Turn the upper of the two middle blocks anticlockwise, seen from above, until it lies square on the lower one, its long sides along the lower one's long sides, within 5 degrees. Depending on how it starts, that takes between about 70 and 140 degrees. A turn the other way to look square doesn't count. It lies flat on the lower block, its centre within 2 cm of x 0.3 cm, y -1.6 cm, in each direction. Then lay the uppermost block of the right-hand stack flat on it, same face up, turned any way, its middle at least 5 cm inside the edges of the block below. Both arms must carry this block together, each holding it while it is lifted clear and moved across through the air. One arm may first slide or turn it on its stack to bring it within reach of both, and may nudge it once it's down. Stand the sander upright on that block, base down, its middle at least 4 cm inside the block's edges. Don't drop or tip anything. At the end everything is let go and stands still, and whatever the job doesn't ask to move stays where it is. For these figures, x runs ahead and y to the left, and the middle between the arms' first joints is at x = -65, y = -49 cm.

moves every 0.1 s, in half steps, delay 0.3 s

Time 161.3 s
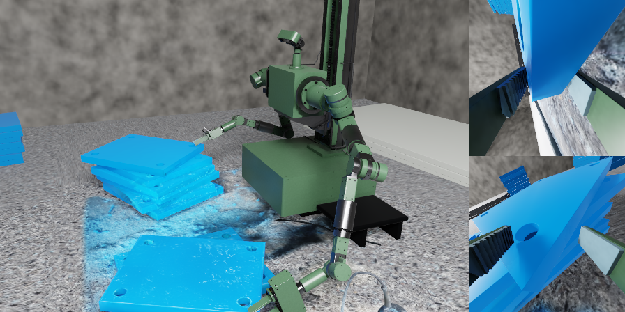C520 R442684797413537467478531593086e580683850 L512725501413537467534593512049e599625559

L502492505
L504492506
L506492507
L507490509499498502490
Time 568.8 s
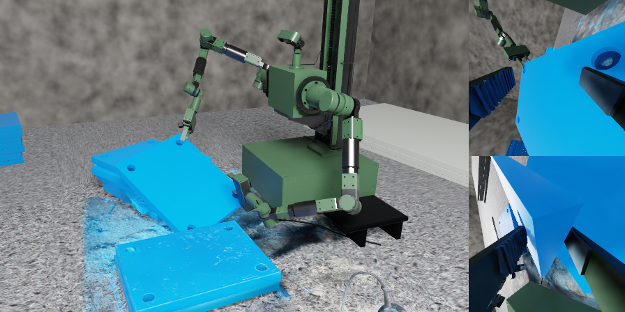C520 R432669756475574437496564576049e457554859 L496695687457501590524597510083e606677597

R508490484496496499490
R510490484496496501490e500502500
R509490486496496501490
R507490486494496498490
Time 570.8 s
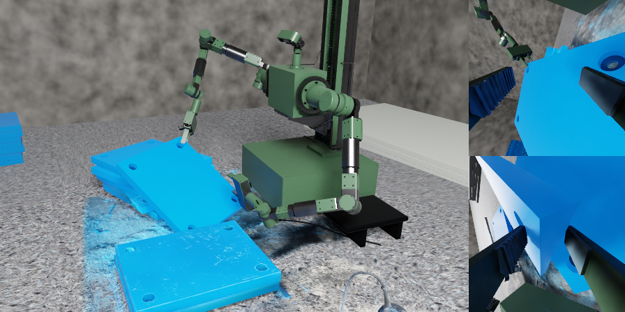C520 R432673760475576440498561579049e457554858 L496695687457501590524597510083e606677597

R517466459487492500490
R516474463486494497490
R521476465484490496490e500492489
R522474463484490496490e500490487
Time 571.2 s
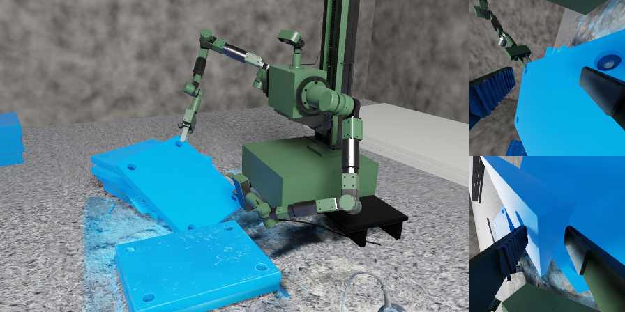C520 R430670759473576441497561579047e457553859 L496695687457501590524597510083e606677597

R523474461484490496490
R522474463484492496490
R522474463484492496490
R522474463486490497490e498496493
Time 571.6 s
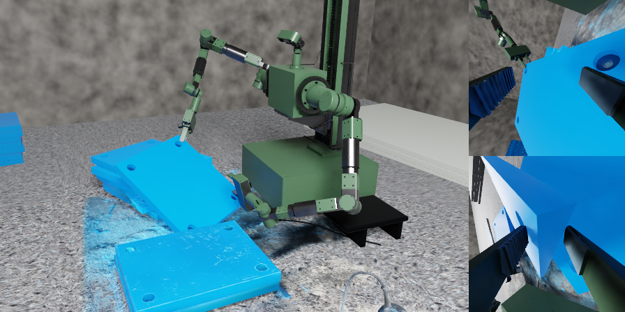C520 R430670759473576441497561579047e457554859 L496695687457501590524597510083e606677597

R522474463486490497490e499494491
R522474463484490496490
R522476463484490496490
R523474461484490496490
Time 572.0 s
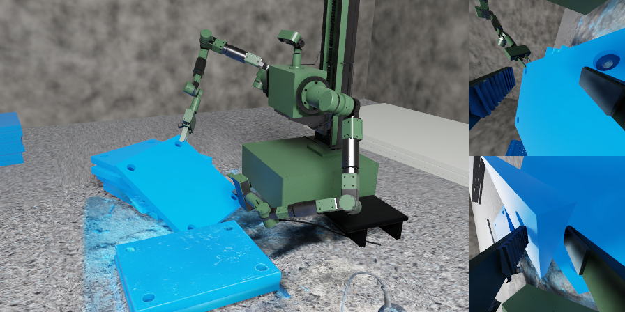C520 R430670759473576441497561579047e457554859 L496695687457501590524597510083e606677597

R522474463486492497490
R524474464486492497490
R523476466487490495490
R521476465487490495490e499494491
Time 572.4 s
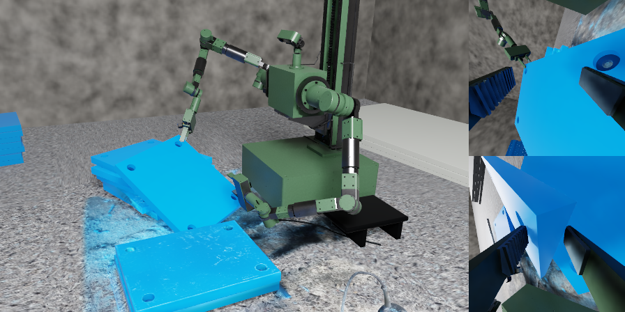C520 R430670759473576441497561579047e457554859 L496695687457501590524597510083e606677597

R522476463486490497490e498504499
R519476465484492496490
R519476465484492496490 L503504497
R522474463484492496490 L505510491
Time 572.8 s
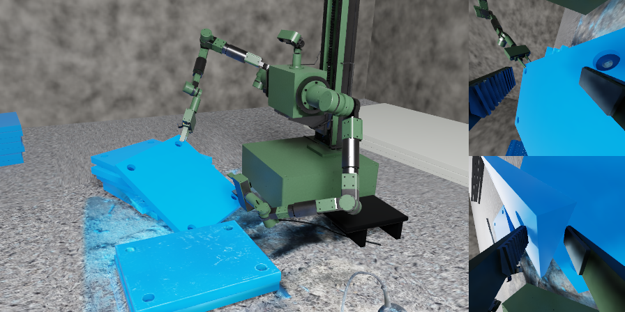C520 R431670759474576441497561579047e457553859 L496695687457501590524597510083e606677597

R521476465486492497490 L507514486497500501500
R520474463486492497490 L511518483
R519476465486492497490 L511518481
R519476465484492496490 L510520484497500501500
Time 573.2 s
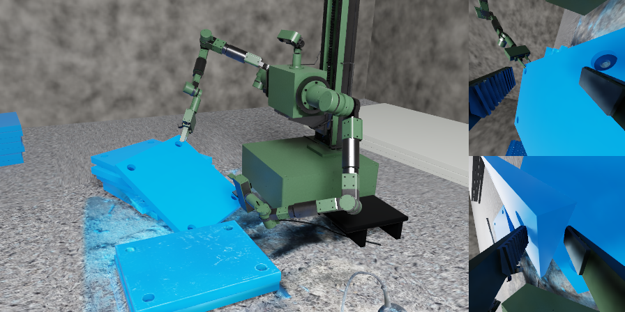C520 R431670759473576441497561579047e457554859 L497696686457501590523597510083e607677597

R519476465484492496490 L508522484
R522474463484492496490 L508522484496500501500
R522474463486492497490 L508522484
R520474463486492497490 L506516489
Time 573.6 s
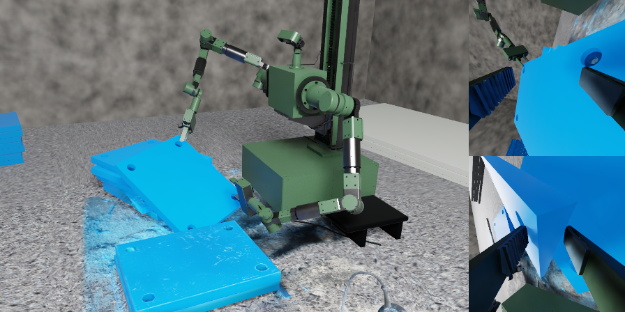C520 R431670759473576441497561579047e457554860 L499700682457502590522597508083e608677597

R519476465486492497490 L505518493498500499500
R521476465484492496490 L505524491496500501500
R519476465484492496490 L505526491
R519474465486492497490e500494494 L505526493497500501500
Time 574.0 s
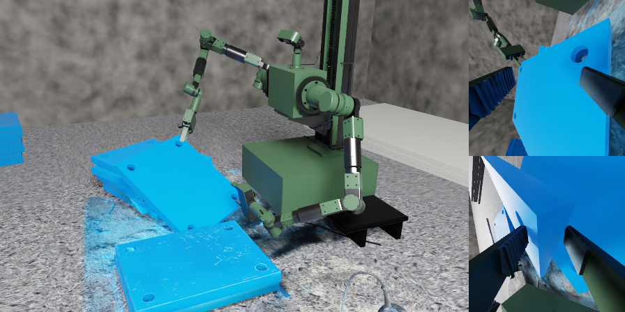C520 R431670759473576441497561579047e457555860 L500704679457504590522597506083e609677597

R522474463484490496490 L504520495
R522476463484490496490 L501518498498500499500
R523474461484490496490 L501520498497500501500
R522474463486492497490 L501520498
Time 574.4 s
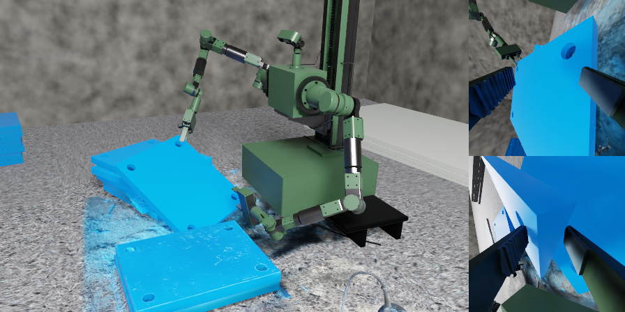C520 R430670759473576441497561579047e457555860 L501710677457506590522597504083e610677597

R522474463484492496490 L500516500498500499500
R521476465484492496490 L502516501
R522474463484490496490 L500514500497500501500
R522474463487490495490e501492492 L500510500
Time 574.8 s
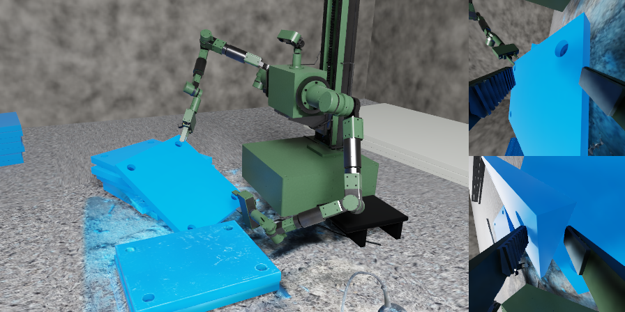C520 R430670759473576441497561579047e457555860 L501713677457507590521598503083e609678598

R522474463486492497490 L499510502
R520474463484492496490 L499510502498500499500
R518474464484492496490e501486485 L499510502
R518472462484492498490 L499510504
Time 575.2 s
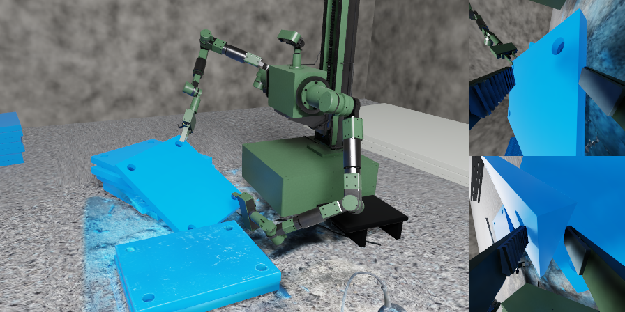C520 R431670759474576441497560580047e457555860 L500715676456508590521598502083e609678599

R520472463484492498490 L499508504
R520474463484492496490e501494492 L499508502
R518474462484492496490e500490487 L499508502497500501500
R521472461484492496490 L499508504
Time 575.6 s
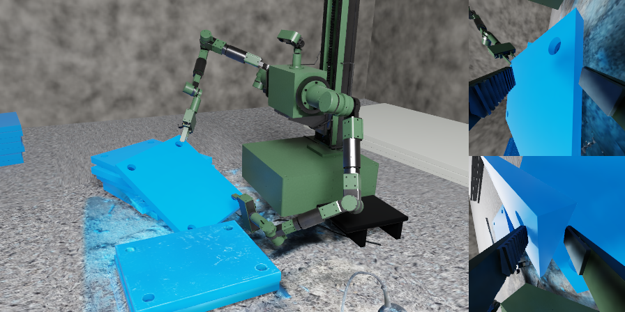C520 R431670759474576441497561579047e457555860 L500717677456509590522598501083e608679600

R523474461484492496490 L499508504
R519474465484492496490 L499508504
R520474463484492496490 L499508502
R523474461484490496490 L499510502
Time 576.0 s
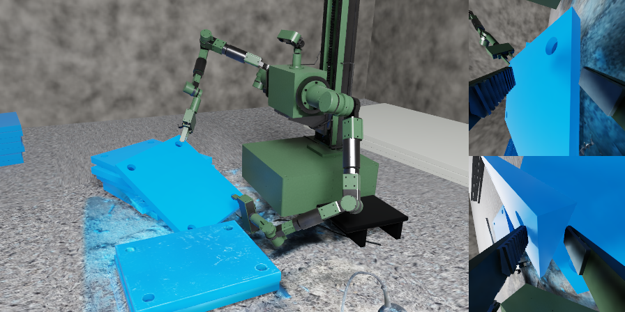C520 R431670759473576441497561579047e457555860 L500719678457509590521598500083e608679600

R522474463484492496490 L499508502
R523472461484492496490 L499502502
R522474463484492496490e500494494
R520474463484490496490
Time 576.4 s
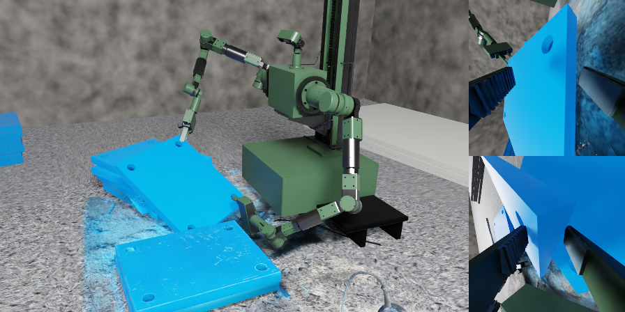C520 R431670759473576441497561579047e457555860 L500721678456510589521598500083e608680601

R522474463485490494490
R525474462485490494490e499502502
R525476462485490494490e499508508
R521476465484492496490
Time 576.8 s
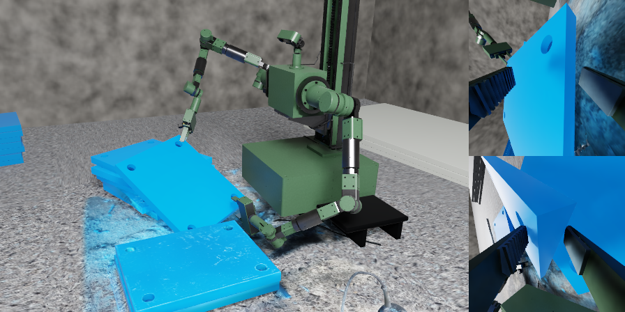C520 R430670759473576441497561579047e457554859 L500721678456510589521598500083e607680601

R520474463484492496490
R520474463484492496490e501492492
R520472463484492496490
R522474463484492496490
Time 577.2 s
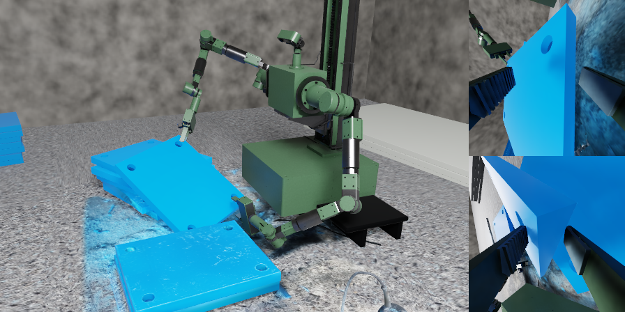C520 R431670759474576441497561579047e457555860 L500721678456510589521598500083e607680601

R523472461484492496490
R520474463486492497490
R519474465486492497490
R519474465484492496490
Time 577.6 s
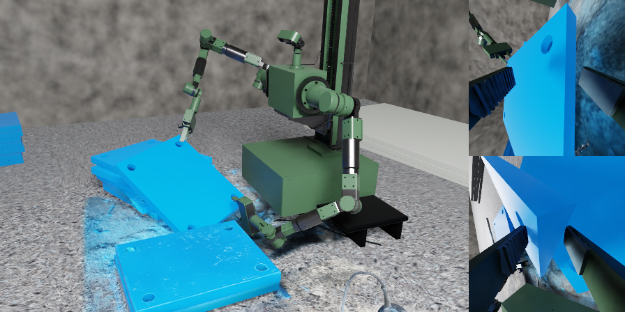C520 R431670759474576441497561579047e457554859 L500721678456510589521598500083e607680601

R520476463484492496490
R520474463484492496490
R519474465486492497490
R522474463484492496490
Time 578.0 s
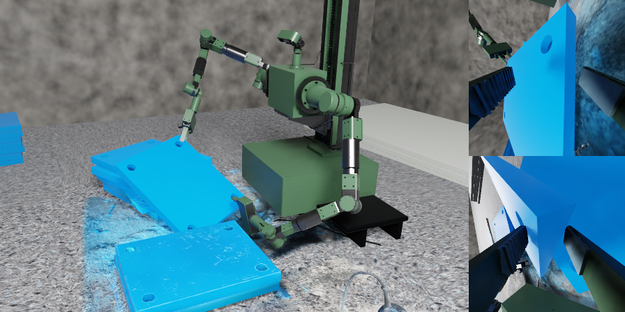C520 R431670759473576441497561579047e457554860 L500721678456510589521598500083e607680601

R519476465484492496490
R519476465484492496490
R522474463484490496490
R522474463486492497490
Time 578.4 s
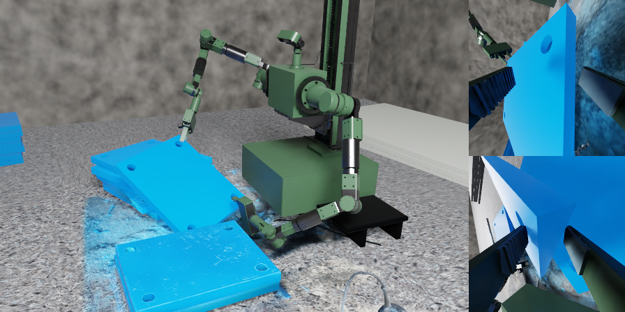C520 R431670759473576441497561579047e457555860 L500721678456510589521598500083e607680601

R521472461484492496490
R519474465486492497490
R522474463484490496490
R519476465484492496490
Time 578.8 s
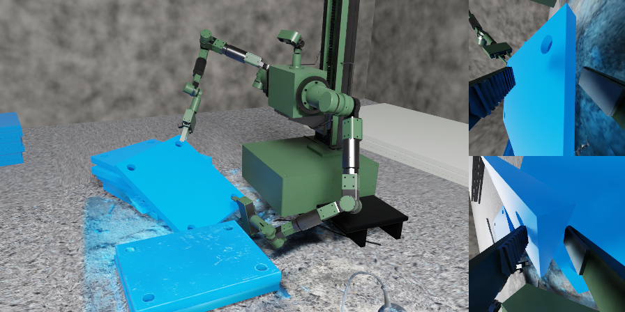C520 R431670759473576441497561579047e457554860 L500721678456510589521598500083e607680601

R520474463484492496490
R519474465486492497490
R520474463484492496490
R520474463484492496490
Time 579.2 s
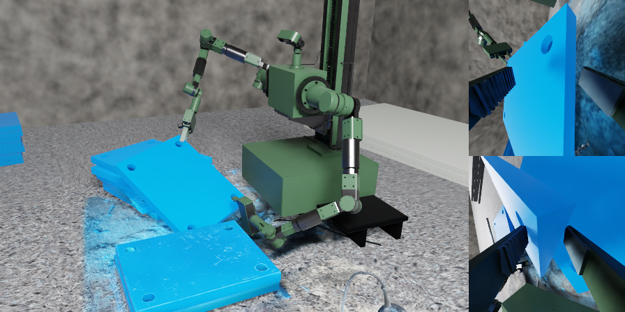C520 R431670759474576441497561579047e457554860 L500721678456510589521598500083e607680601

R520474463484492496490
R522474463486492497490
R522474463486492497490
R519476465484492496490
